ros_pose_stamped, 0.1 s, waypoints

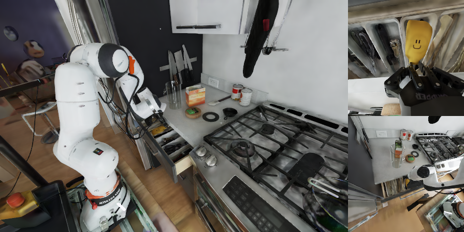R 498 240 -68, 31 -9 -95, 26 97 -1, 27. Camera 43 -478 593, 50 66 -57, 75 -66 -10
pose: {position: {x: 0.4981, y: 0.2401, z: -0.0685}, orientation: {x: 0.127, y: 0.979, z: -0.024, w: 0.159}}
gripper: {position: 0.0267}

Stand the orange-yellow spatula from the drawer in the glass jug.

pose: {position: {x: 0.4962, y: 0.2440, z: -0.0464}, orientation: {x: 0.121, y: 0.982, z: -0.017, w: 0.146}}
gripper: {position: 0.0003}
